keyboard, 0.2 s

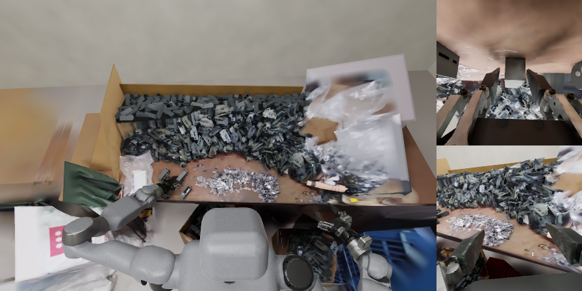R 484 1073 395, -38 27 88, 92 2 39, 88. L -221 1297 652, 47 60 65, -81 0 59, 41. Camera 1316, 1 82 57, 100 -1 0

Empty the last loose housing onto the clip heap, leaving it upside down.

L> a1 r3
